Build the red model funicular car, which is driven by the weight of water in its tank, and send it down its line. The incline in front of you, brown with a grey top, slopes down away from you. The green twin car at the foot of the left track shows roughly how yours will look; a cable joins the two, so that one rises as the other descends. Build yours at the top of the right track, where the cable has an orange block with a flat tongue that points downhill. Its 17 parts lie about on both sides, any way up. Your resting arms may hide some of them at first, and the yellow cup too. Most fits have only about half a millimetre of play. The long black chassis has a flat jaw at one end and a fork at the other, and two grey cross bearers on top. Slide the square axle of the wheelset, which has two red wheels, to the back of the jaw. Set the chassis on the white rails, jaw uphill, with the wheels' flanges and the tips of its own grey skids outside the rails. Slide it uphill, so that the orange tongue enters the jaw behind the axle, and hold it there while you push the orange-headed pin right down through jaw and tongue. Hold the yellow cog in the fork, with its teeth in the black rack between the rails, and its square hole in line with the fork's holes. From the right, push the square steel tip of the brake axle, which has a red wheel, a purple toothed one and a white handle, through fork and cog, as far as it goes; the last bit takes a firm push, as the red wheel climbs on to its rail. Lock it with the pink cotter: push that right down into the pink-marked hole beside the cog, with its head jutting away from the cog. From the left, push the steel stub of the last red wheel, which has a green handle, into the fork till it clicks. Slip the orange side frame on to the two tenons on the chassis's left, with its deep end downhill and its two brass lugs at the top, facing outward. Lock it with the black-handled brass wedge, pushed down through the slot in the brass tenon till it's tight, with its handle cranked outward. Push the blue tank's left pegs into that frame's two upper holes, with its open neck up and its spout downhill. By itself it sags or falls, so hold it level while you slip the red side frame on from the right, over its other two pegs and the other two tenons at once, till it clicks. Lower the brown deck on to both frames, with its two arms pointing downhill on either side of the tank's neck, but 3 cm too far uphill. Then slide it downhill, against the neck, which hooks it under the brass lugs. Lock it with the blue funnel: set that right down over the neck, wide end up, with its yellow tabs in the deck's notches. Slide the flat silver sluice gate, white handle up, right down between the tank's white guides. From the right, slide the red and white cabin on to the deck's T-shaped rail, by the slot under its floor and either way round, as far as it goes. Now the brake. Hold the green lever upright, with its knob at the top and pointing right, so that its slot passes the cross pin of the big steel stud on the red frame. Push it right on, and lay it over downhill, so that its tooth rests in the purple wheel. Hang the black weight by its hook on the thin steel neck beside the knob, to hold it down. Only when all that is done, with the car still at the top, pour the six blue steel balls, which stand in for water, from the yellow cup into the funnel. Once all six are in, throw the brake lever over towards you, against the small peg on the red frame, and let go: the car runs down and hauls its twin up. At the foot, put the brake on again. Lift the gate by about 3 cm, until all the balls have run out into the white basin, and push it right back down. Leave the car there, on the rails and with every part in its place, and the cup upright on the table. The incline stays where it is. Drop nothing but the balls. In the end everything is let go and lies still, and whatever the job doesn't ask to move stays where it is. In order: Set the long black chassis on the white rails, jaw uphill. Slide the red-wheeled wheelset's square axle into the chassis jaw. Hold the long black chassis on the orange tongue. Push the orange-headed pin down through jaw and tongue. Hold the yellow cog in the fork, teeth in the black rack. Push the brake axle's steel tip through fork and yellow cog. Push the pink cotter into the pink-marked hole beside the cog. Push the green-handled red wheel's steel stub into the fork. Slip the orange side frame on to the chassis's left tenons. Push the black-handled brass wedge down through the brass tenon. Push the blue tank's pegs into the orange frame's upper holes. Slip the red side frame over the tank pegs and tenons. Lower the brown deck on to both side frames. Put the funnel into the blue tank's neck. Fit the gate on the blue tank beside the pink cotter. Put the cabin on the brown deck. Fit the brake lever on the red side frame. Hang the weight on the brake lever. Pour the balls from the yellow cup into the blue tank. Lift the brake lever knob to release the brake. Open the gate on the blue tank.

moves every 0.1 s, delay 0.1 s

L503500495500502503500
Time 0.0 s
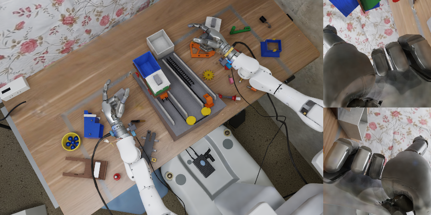C575 R532763401401491488515452414095e647742307 L458762342550490586426546549095e509739206

L505499489499503505500
L511500476497507511500
L518499465497511516500
L522499453496514521493
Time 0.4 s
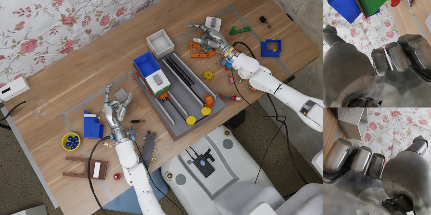C575 R532763401401491488515452414095e647742307 L462761336558497582425538554095e507738200

L525500447495516524493
L526502445495518525483
L525503446495518526485
L523506449494517526478
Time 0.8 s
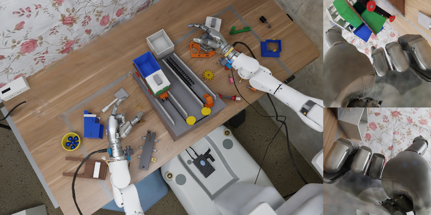C575 R532763401401491488515452414095e647742307 L472760316572523565431516570076e501730186

L520506451494517526485
L519509454495518526479
L517510457495518526486
L513514461495517525483
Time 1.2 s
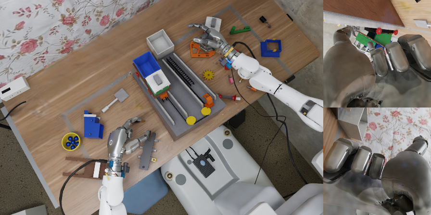C575 R532763401401491488515452414095e647742307 L482764297571555544448499586044e496720178

L511515464496517525488
L509518468496517525493
L506519471496517526500
L506520476497517526500
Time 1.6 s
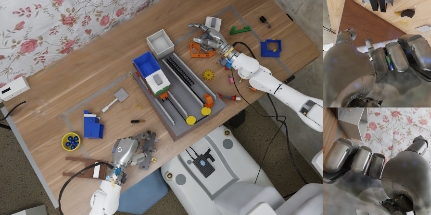C575 R532763401401491488515452414095e647742307 L487772282554581522474491596027e493713175

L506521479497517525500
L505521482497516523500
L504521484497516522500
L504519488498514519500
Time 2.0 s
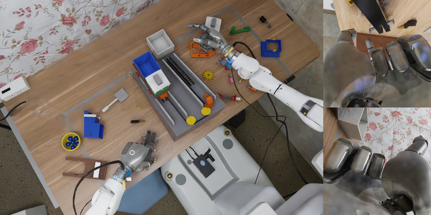C575 R532763401401491488515452414095e647742307 L488783273525597507502493600026e492711173

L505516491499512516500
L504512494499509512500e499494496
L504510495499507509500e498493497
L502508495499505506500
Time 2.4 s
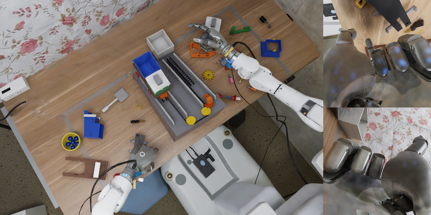C575 R532763401401491488515452414095e647742307 L489789269504600502518497598026e493710172

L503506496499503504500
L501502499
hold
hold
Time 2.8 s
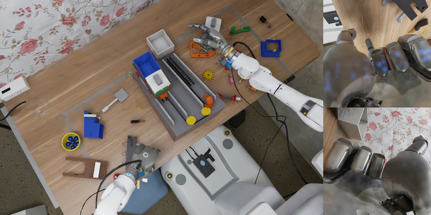C575 R532763401401491488515452414095e647742307 L490791268500600501522499598026e493709171

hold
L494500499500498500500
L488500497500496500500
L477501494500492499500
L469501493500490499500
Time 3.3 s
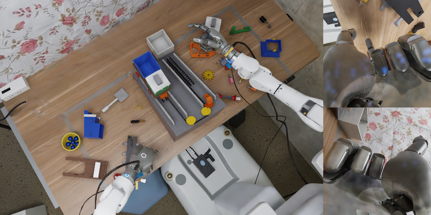C575 R532763401401491488515452414095e647742307 L486791267500600501517499599026e493709171

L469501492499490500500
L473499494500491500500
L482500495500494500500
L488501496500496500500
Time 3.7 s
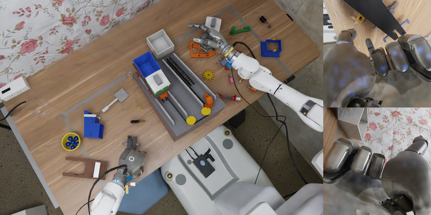C575 R532763401401491488515452414095e647742307 L476791265500600501506499600026e493708170

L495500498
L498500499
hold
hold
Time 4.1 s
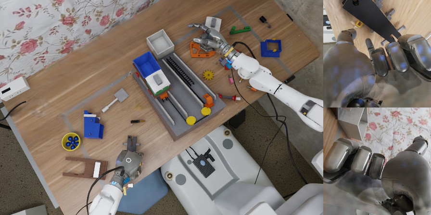C575 R532763401401491488515452414095e647742307 L474791264499600500504500600026e493708169

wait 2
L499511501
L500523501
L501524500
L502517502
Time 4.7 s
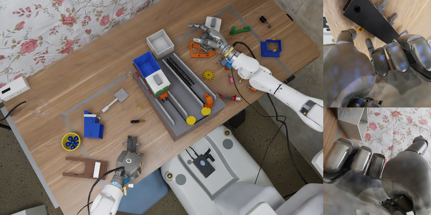C575 R532763401401491488515452414095e647742307 L474797264499600500504500600026e493710171

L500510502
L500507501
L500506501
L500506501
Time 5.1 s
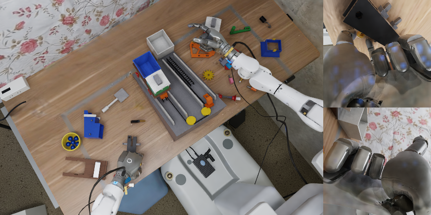C575 R532763401401491488515452414095e647742307 L474801264499600501504499600026e494712172

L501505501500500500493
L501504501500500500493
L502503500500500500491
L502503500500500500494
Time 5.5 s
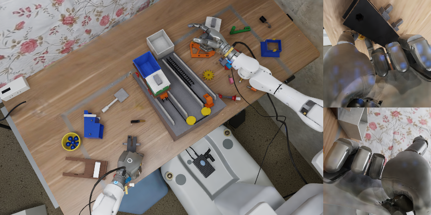C575 R532763401401491488515452414095e647742307 L474802265499600501504499600017e494713173

L502503500499500500486
L501502500499501500489
L501502500500501500490
L501502499500500500490
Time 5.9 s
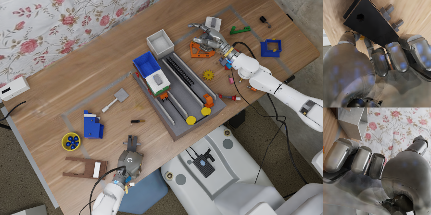C575 R532763401401491488515452414095e647742307 L474803265499600501504499600012e494713173

L502502499500500500491
L501493499
L501485499
L500472500
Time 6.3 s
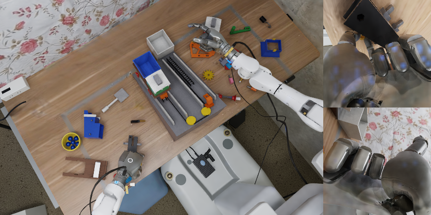C575 R532763401401491488515452414095e647742307 L475802264499600500504500600012e494712172

L498464502
L498476501
L499491500
hold
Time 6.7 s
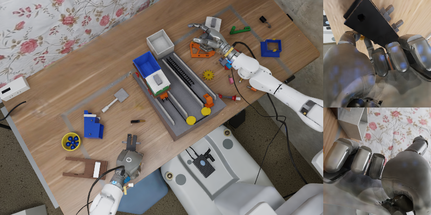C575 R532763401401491488515452414095e647742307 L474792264499600500504500600012e493708170

L500497502
L499496502
L499496502
L499497502
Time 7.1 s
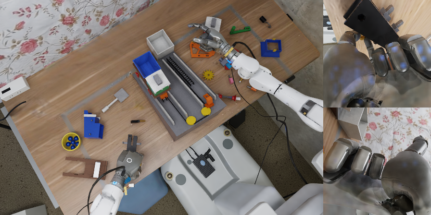C575 R532763401401491488515452414095e647742307 L474792264499600500504500600012e493708169

L500498502
hold
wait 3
R502495496501499500500 L501496504500499498491
R504491492501498501500 L502492507500499496491
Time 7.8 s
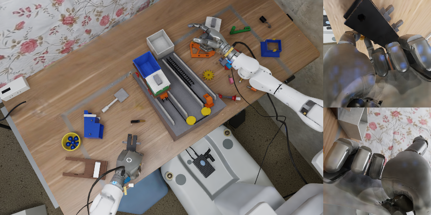C575 R532763401401491487515452414095e648742307 L475791265500600501504499600012e493708170

R509481484502495501495 L501482515501497492491
R512475477503493501495 L502474522502496489491
R513471475503493502479 L502464531503495485491
R512474474503494502482 L504458537503494482491
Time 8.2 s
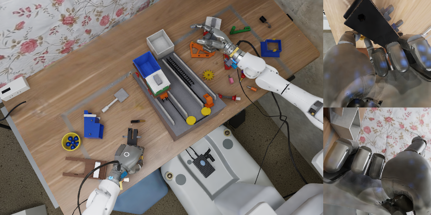C575 R536753393403490479523456414078e656740306 L478781274518598504498496600012e490708175

R512475475503494501474 L504455541503494481491
R512474475503493501482 L505454541503494480491
R514470473503492502476 L507454542503493479491
R515468471504492502483 L510454543504493478491
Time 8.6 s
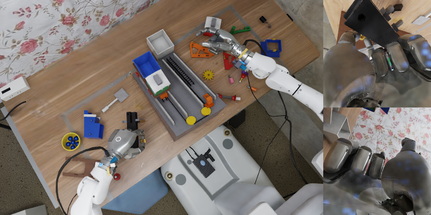C575 R540742383406489469533460414040e667737304 L481761290546588512486493599012e486708183

R516465468504492502487 L514456542504494478491
R517462465504491502493 L517455542504494477491
R516464467504491502500 L520454541505493475491
R515469471504492501500 L523455540505493474491
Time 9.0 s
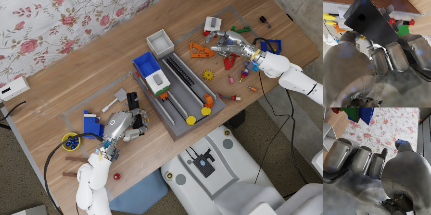C575 R546729372410488459543465417025e676732302 L485744305568570522475494597012e485711188

R512475477504494501500 L528457539505493472491
R509480482503495501500 L531459538505492471491
R506487488501497501500 L536463534505492471491
R504492492501498500500 L538465531505493471491
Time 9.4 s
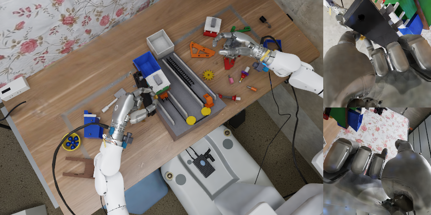C575 R550719364414488451550469419025e683727301 L495726322586536537461500592012e489717189

R502497496 L541468528506493470491
R501499498 L542470526506492470491
L546475522505493469491
L547476520506493469491
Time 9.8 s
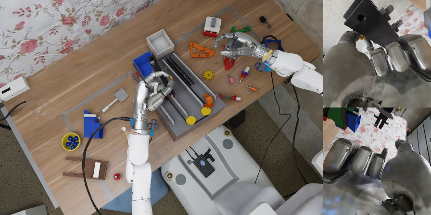C575 R551718362414489450551470419025e684726301 L508713334586496550451512586012e497727191

L547479518506493471491
L545481516506494473491
L540484512505495476491
L535486510504495479491
